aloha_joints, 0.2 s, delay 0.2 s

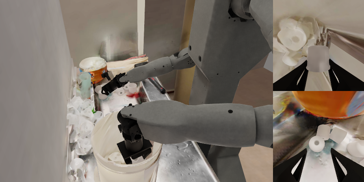R joints -1 -5 1 73 -35 -16 -43, 577 -366 73, 53 -50 -68, -69 -72 -1, 71. L joints 26 66 -46 -98 -12 40 79, 474 389 281, -11 -6 -99, -96 -27 13, 49. Torso joints -65. Base. Camera 546 842 909, -12 -81 -58, -99 15 0
[0.462, 1.143, -0.801, -1.718, -0.210, 0.700, 1.380, 0.54, -0.020, -0.095, 0.017, 1.276, -0.615, -0.277, -0.752, 0.79, -0.065, 0.000, 0.000, 0.000]

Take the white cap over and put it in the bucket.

[0.468, 1.134, -0.813, -1.704, -0.226, 0.697, 1.389, 0.07, -0.036, -0.089, 0.011, 1.238, -0.593, -0.266, -0.727, 0.80, -0.065, 0.000, 0.000, 0.000]
